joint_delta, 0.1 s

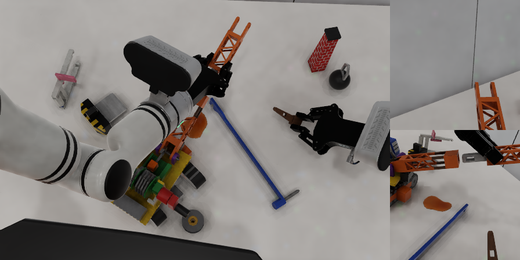R joints 16 86 53 43 -33 48 -133, 390 -242 51, 50 63 -59, 86 -46 24, 17. L joints -92 -113 25 -69 12 50 21, 470 -89 134, 71 -50 -49, -58 -82 0, 27. Camera 97 -34 756, 38 -2 -93, -4 -100 0

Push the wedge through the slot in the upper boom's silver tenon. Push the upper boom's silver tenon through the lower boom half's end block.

R500500500500500500500485 L500505501483501513501489
